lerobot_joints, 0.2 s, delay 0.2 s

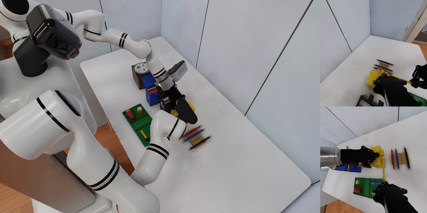R joints 15 97 -108 -101 -125 -71 208, 316 -129 91, 23 43 -87, 6 -90 -43, 7. L joints -63 -110 128 50 101 39 -154, 435 -102 111, 26 -59 -76, -92 -40 0, 0. Camera 66 -501 847, 31 52 -80, 85 -52 0
{"right_j1.pos": 15.3, "right_j2.pos": 97.1, "right_j3.pos": -108.2, "right_j4.pos": -100.7, "right_j5.pos": -124.7, "right_j6.pos": -71.4, "right_j7.pos": 208.2, "right_grip.pos": 11, "left_j1.pos": -63.2, "left_j2.pos": -109.9, "left_j3.pos": 128.5, "left_j4.pos": 50.5, "left_j5.pos": 101.2, "left_j6.pos": 39.0, "left_j7.pos": -153.6, "left_grip.pos": 0}

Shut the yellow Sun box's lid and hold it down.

{"right_j1.pos": 21.8, "right_j2.pos": 97.6, "right_j3.pos": -106.3, "right_j4.pos": -92.0, "right_j5.pos": -122.3, "right_j6.pos": -70.8, "right_j7.pos": 205.6, "right_grip.pos": 0, "left_j1.pos": -63.1, "left_j2.pos": -109.9, "left_j3.pos": 128.5, "left_j4.pos": 50.5, "left_j5.pos": 101.2, "left_j6.pos": 39.0, "left_j7.pos": -153.6, "left_grip.pos": 0}
